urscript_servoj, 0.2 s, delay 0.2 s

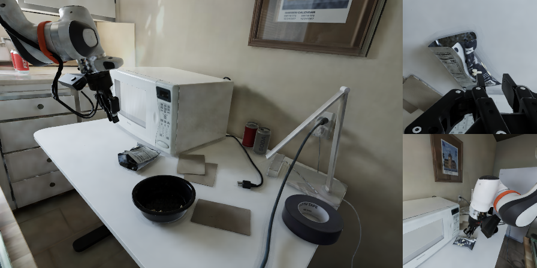R joints -3 -6 29 -150 -20 154 45, 437 196 181, 25 -8 -97, 4 100 -7, 29. Camera 76 -520 454, 71 59 -37, 67 -74 10
servoj([-0.0445, -0.1127, 0.5094, -2.6113, -0.3407, 2.6952, 0.7791])
rq_move(173)

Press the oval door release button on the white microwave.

servoj([-0.0709, 0.1363, 0.5012, -2.4908, -0.8671, 2.8246, 1.2006])
rq_move(206)
